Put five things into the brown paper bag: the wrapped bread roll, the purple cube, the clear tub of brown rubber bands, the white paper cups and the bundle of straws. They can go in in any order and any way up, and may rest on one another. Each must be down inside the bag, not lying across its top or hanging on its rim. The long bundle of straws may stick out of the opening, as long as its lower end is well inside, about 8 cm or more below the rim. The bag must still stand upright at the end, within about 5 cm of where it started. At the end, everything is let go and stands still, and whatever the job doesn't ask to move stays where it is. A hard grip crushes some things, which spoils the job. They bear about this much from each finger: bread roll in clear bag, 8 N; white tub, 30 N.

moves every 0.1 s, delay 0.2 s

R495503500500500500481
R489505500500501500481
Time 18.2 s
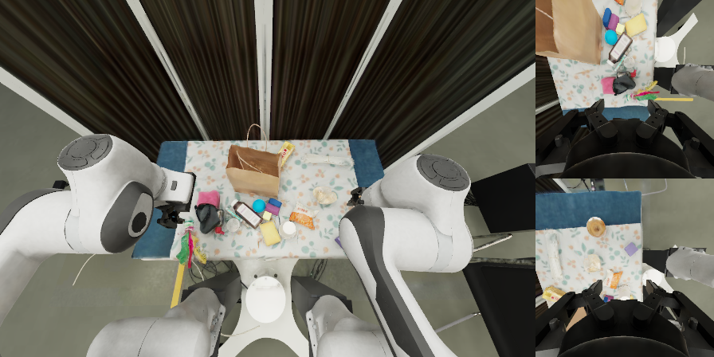C568 R563647275500600496495496400085e555559160 L434641285501600501495501400085e430560165

R475513501501502500484
R465518501501502500493
R452525501501503500500
R446527501501504500500
R442529502502504500500
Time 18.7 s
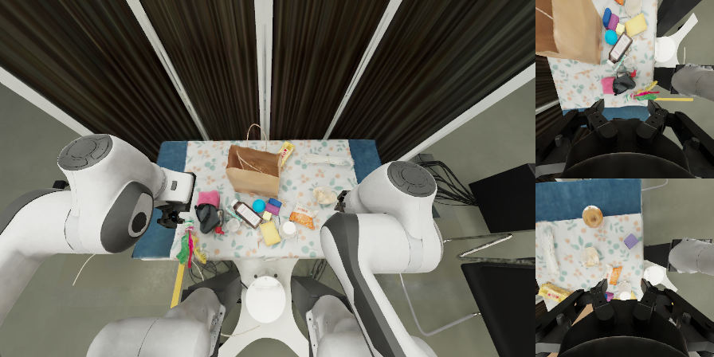C568 R552653275500600496493496400065e555559161 L434641285501600501495501400085e430560165

R443529501502504500500
R451530502501503500500
R459532502501503500500
R476532503501503501500
R487530501501502501500
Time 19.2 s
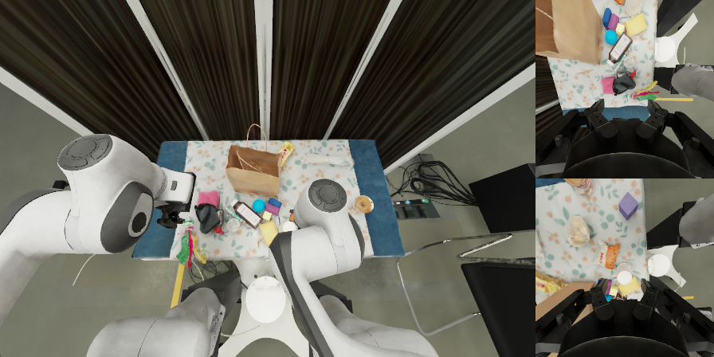C568 R523669275500600499486499401065e553555171 L434641285501600501495501400085e430560165

R496521500
R497513501501501500500
R498504501
hold
hold
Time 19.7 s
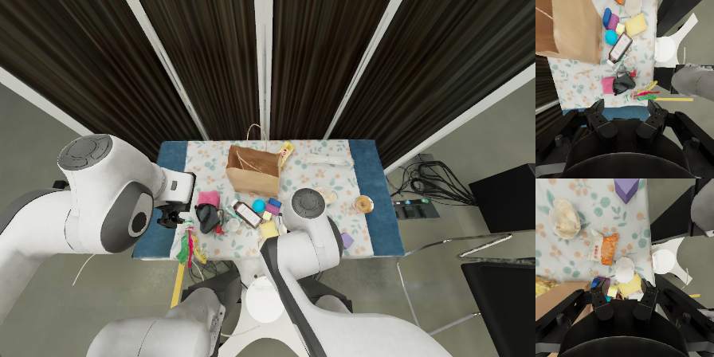C568 R519679275499600500484500401065e551553180 L434641285501600501495501400085e430560165

hold
R500505500
R500509500
R500520500
R500527501
R500528501
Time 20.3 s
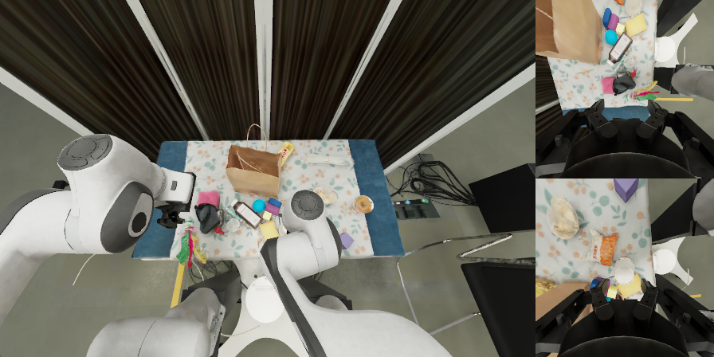C568 R519682275499600500484500401065e550553184 L434641285501600501495501400085e430560165

R501524501
R500515501
R500510501
R500504501
hold
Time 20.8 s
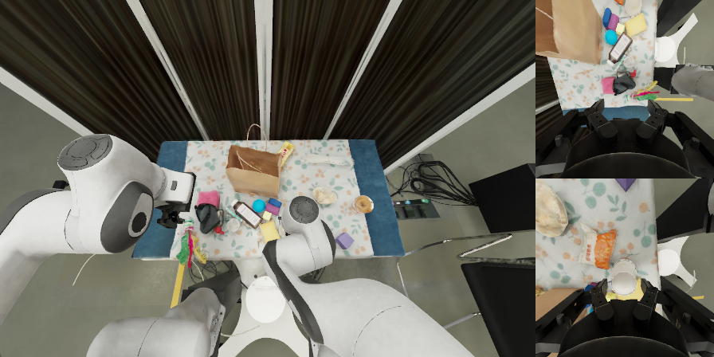C568 R519693275499600500483500401065e549552194 L434641285501600501495501400085e430560165

hold
hold
R500500500500500500481
R500500500500500500481
R500500500500500500484
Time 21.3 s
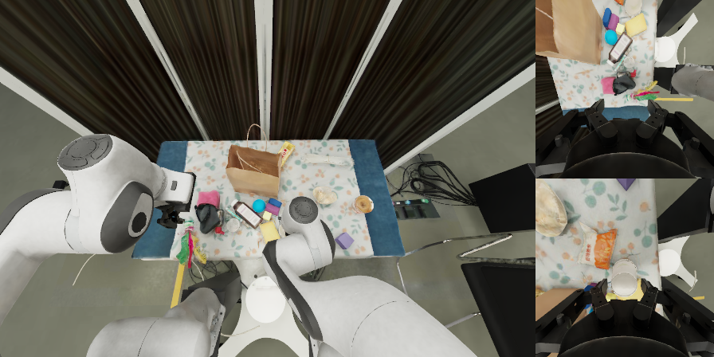C568 R519693275499600500484500401062e549552195 L434641285501600501495501400085e430560165

R500500500500500500493
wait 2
R500494500
R500488500
R500473500500495500500
R500463499500489501500
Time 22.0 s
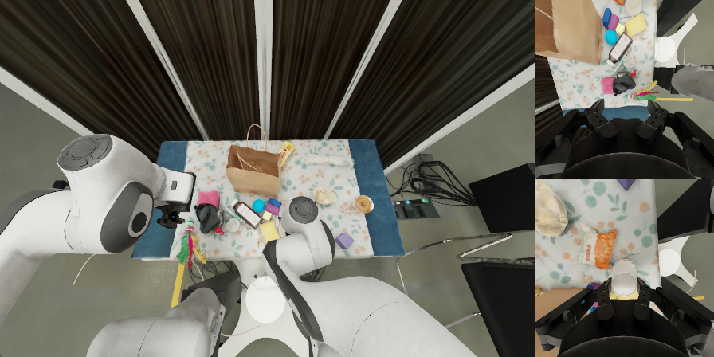C568 R519692276499600500483500401047e550552191 L434641285501600501495501400085e430560165

R499447498501484502500
R499438498502480502500
R500433503502478503500
R502434509501477503500
R504440523501477502500
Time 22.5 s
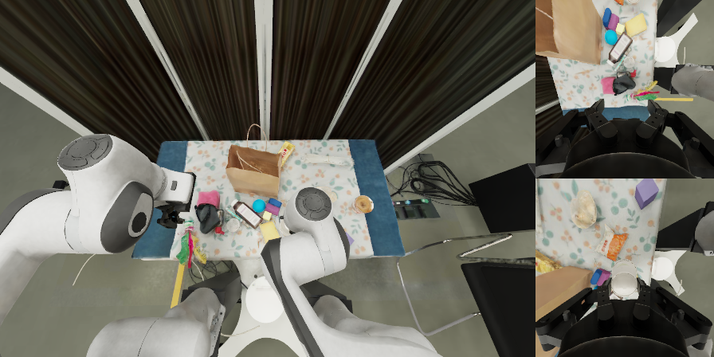C568 R519664276497600504515504401047e555554173 L434641285501600501495501400085e430560165

R504443531502477502500
R504449540502477502500
R505454545501477502500
R505457549501478502500
R504457549501478502500
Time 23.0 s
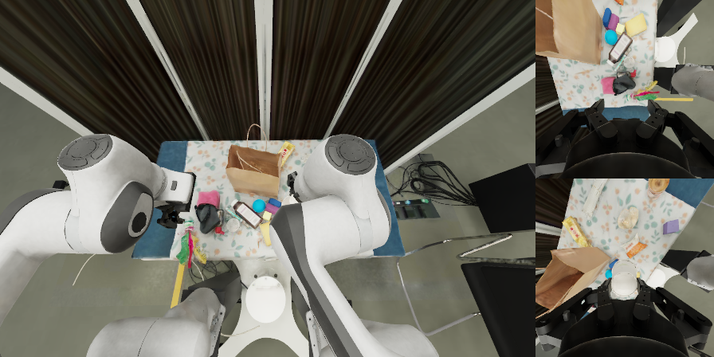C568 R521636294492599506555510417047e559554175 L434641285501600501495501400085e430560165

R496461548501477502500
R486465548501475502500
R463482542501475502500
R449493535502476502500
R443502525502479502500
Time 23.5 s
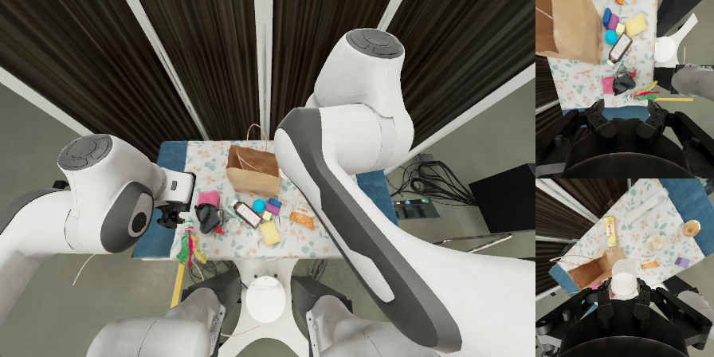C568 R515618319486599505584514448047e555552197 L434641285501600501495501400085e430560165

R447503523502481502500
R460502518501485502500
R467502515501488502500
R480500508500492501500
R487499505500495501500
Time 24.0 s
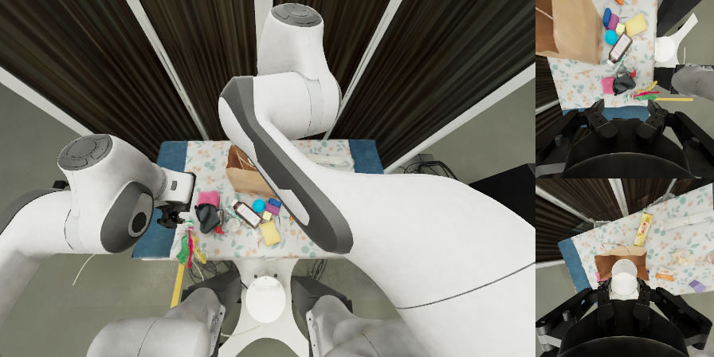C568 R490620329482598503596518478047e548554214 L434641285501600501495501400085e430560165

R495499502
R498499500
hold
hold
hold
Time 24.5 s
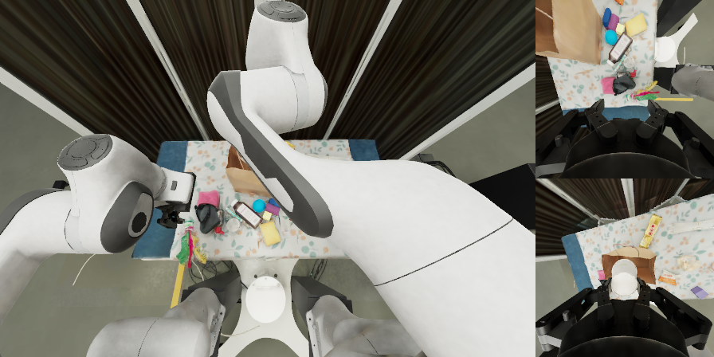C568 R487620331482598502597519482047e547556217 L434641285501600501495501400085e430560165

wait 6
R499506500
R499511500
R498521501
R496526502
R494530503
R492531503
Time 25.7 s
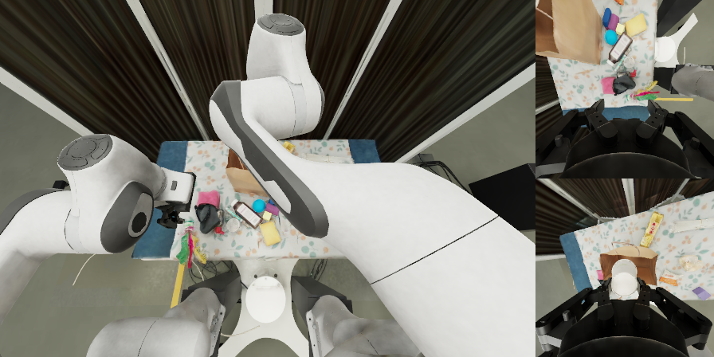C568 R486627330482598502597518482047e546556218 L434641285501600501495501400085e430560165

R491538503
R490547503
R489554504
R489554504
R489552503
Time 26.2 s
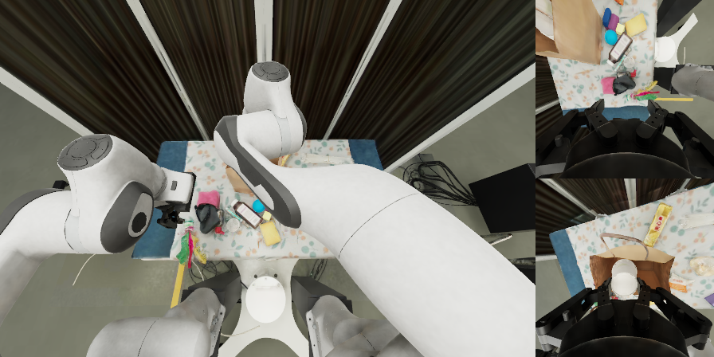C568 R482649331482598502597518482047e543558224 L434641285501600501495501400085e430560165

R489552503
R488552504
R488550504
R490541503
R492533503
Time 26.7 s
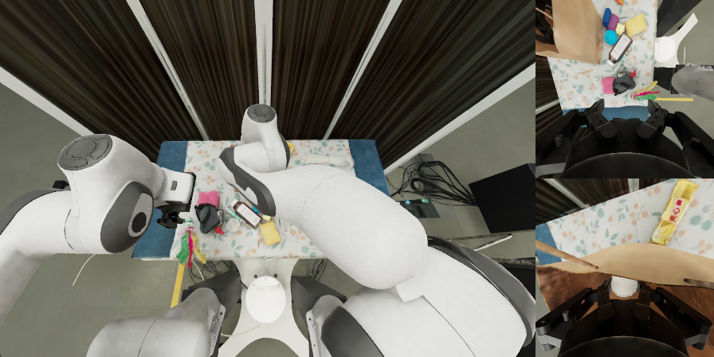C568 R477674332482598502597518482047e538564233 L434641285501600501495501400085e430560165

R495520503
R496513502
R497505501
R498501501
R499500501
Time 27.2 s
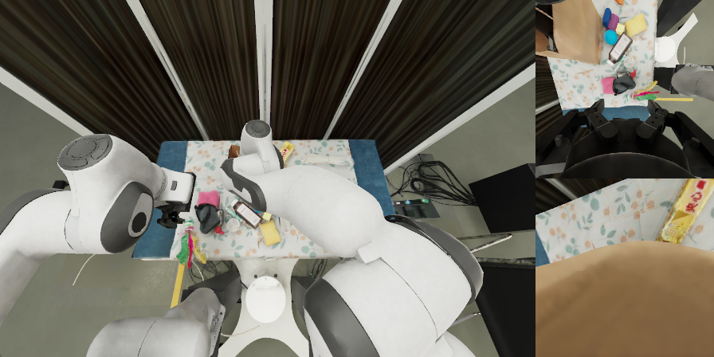C568 R475687332482598502597518482047e535569239 L434641285501600501495501400085e430560165

hold
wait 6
R499501501500500500511
R499500501500500500511
R500500500500500500509
hold
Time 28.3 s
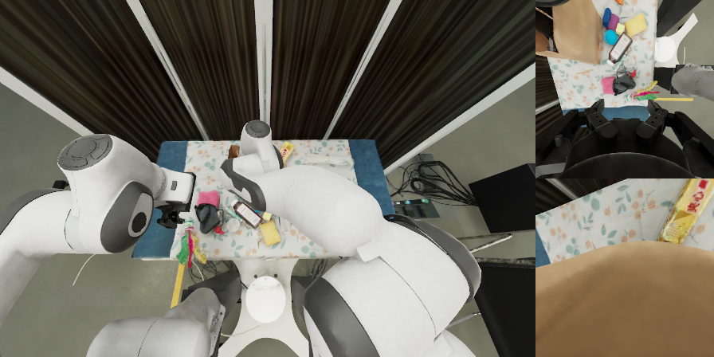C568 R474687333481598502597519482057e535569239 L434641285501600501495501400085e430560165

R502493499
R503486499
R507467498
R510454496
R513439495
